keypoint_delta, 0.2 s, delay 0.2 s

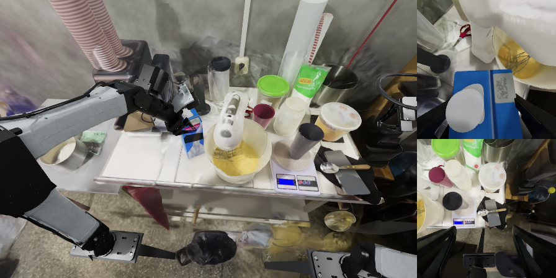R 439 314 259, 4 88 48, 100 0 -9, 98. L -87 453 403, 59 77 24, 39 -1 -92, 67. Camera 626, -4 81 59, 100 4 0

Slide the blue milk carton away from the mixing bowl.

R500500500 L500502500494501507501501490
